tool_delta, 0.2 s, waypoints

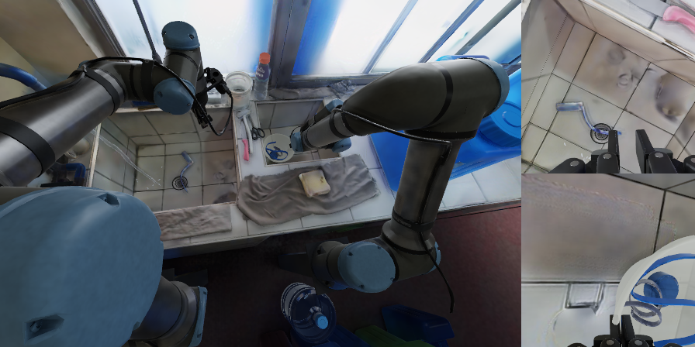R 232 882 524, -36 93 -3, -89 -36 -28, 5. L -156 618 444, 0 100 0, 60 0 -80, 18. Camera 1060, 8 92 38, 100 -8 0

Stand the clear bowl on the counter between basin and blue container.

R500500500500500500495 L500500500500500500499
